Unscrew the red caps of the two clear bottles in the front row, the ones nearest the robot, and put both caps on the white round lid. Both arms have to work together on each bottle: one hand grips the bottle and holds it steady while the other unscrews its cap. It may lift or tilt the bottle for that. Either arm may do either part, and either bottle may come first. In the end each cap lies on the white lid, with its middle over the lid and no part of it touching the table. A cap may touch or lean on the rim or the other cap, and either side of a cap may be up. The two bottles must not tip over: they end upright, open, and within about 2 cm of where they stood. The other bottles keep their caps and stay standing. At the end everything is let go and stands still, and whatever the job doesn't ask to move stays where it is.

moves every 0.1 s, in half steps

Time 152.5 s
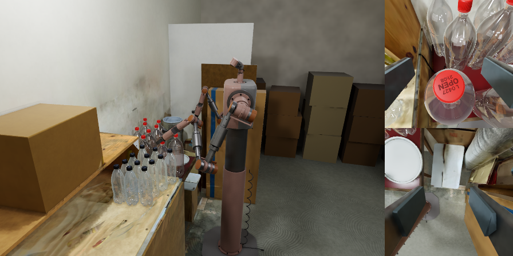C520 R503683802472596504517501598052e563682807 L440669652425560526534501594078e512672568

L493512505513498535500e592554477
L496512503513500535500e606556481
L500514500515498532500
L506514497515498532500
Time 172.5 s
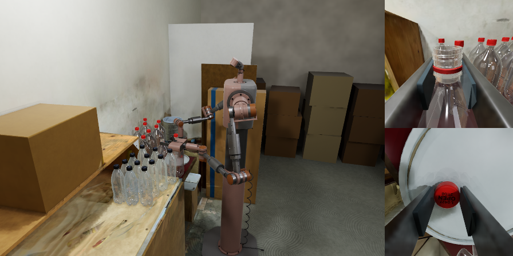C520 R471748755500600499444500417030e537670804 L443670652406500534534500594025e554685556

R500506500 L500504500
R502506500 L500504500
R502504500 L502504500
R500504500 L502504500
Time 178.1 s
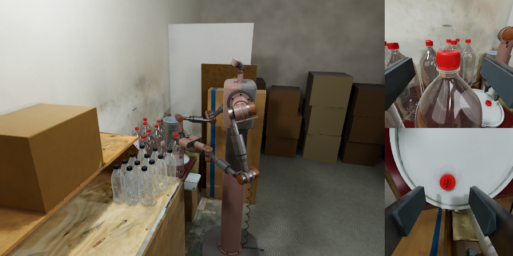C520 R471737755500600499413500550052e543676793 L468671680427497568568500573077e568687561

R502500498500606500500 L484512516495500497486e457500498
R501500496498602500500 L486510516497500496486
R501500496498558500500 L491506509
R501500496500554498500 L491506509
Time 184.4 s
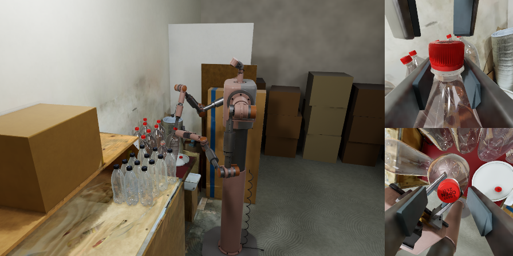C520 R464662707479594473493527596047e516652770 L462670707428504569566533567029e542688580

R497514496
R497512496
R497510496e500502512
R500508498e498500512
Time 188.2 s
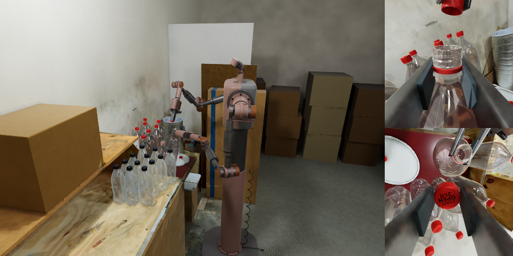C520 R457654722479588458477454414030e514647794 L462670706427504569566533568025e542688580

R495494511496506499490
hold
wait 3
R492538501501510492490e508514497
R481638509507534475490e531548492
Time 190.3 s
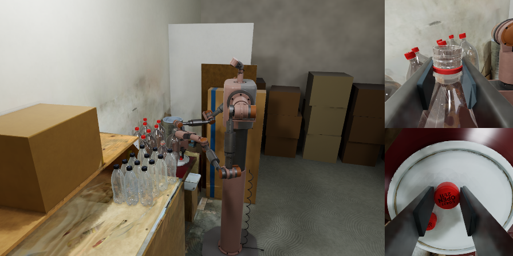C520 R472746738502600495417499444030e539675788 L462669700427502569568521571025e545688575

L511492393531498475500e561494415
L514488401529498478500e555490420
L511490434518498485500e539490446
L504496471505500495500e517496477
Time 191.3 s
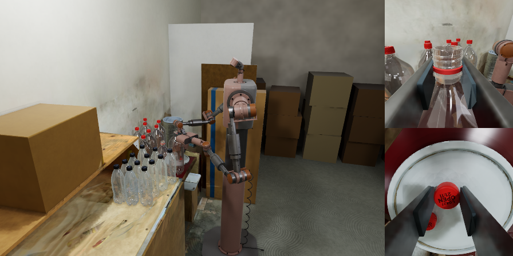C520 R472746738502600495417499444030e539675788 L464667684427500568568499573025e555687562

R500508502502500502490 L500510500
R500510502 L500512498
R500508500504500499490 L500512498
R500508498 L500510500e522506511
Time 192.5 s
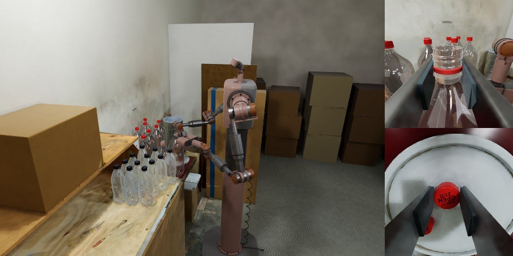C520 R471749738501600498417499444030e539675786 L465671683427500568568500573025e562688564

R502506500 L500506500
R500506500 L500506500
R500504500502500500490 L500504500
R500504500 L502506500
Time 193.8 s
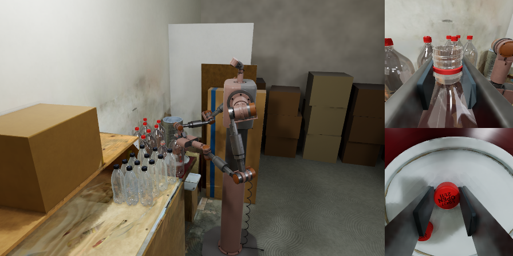C520 R471751737501600498417500444031e538674786 L465673683427500568568500573032e564688565

R500500498502500500516 L500500500500498500521
R500498498500500500512 L500500500500500500507
hold
hold
hold
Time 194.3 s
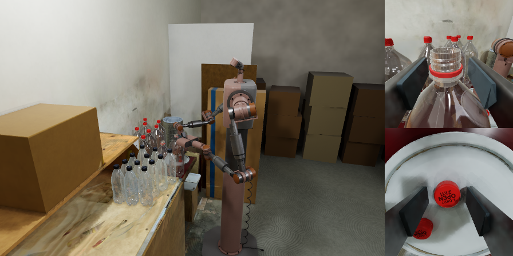C520 R471751737501600499417500444045e538674786 L465673683427500568568500573045e564689565

R502496500 L500496500500500500520
R502492500 L500492500500500500520
R500482500500500500508 L504484497500500500517
R500474500500500500508 L505474495500500500512
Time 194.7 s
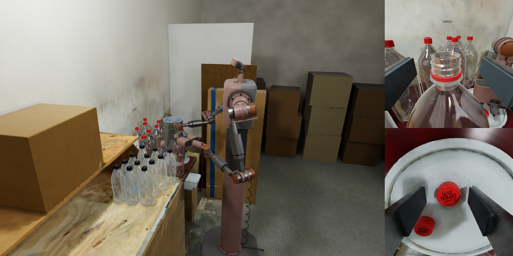C520 R472748737501600500417501444051e538674786 L465671683427500568568500573075e562688564

R498470500 L505470495
R498470500 L505472495
R498472500 L506472497
R498470500 L506472497
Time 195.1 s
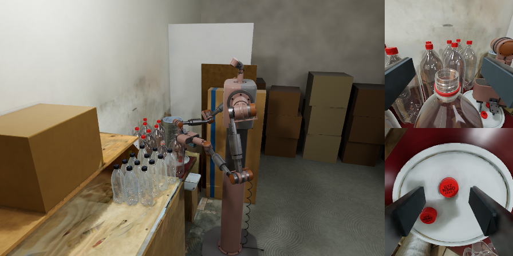C520 R472743737501600500417501444052e537673787 L466665682427500568568500573077e558687561

R498470500 L505472495
R500470500 L507472495
R500480500 L504480497e502502502
R498480498 L507484493e512502502
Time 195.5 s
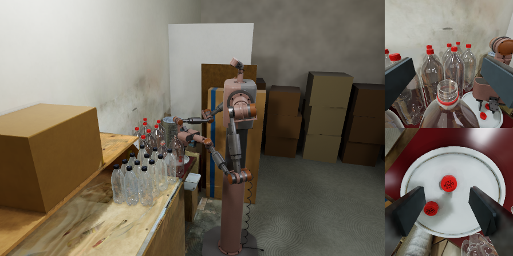C520 R472738737501600500417501444052e535672788 L467660681427500568568500573077e555686560

R500476500 L512482488
R498470500 L516478488
R498470500 L516480488
R498470500 L516480486
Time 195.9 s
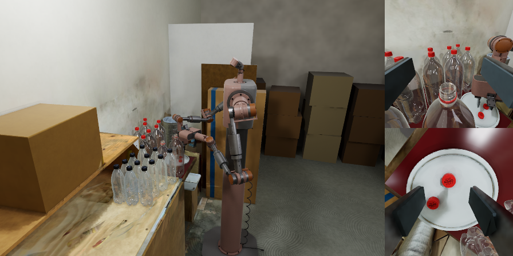C520 R472733737501600500417501444052e534671788 L470656679427500568568500573077e556686558

R500472500 L516480486
R500484498 L509490493e479490479
R498494498 L502496500e497498496
hold
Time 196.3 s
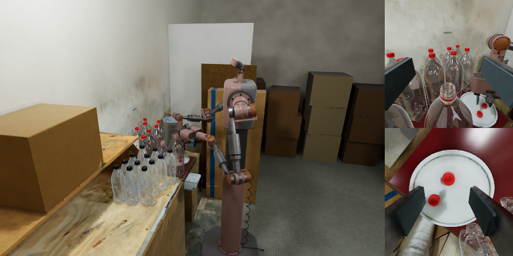C520 R471729737501600500417500444052e533670789 L472654677427500568568500573077e553684555

hold
hold
hold
hold
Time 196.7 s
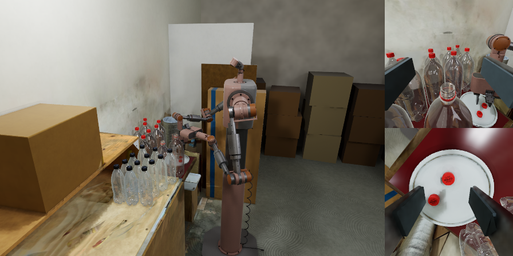C520 R471729737501600500417500444052e533670789 L472654677427500568568500573077e553684555

hold
hold
hold
hold
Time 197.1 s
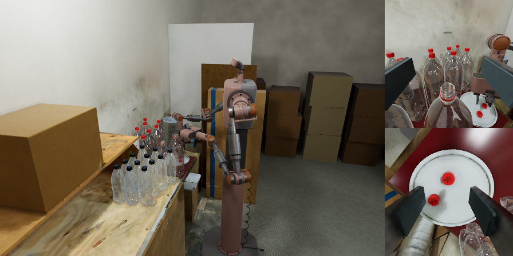C520 R471729737501600500417500444052e533670789 L472654677427500568568500573077e553684555

hold
hold
hold
hold
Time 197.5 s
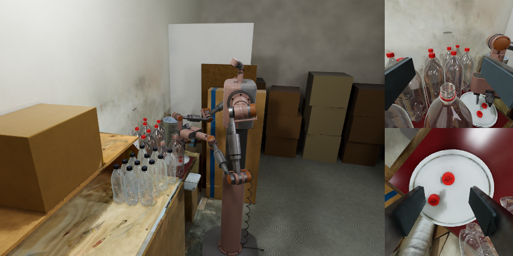C520 R471729737501600500417500444052e533670789 L472654677427500568568500573077e553684555

done
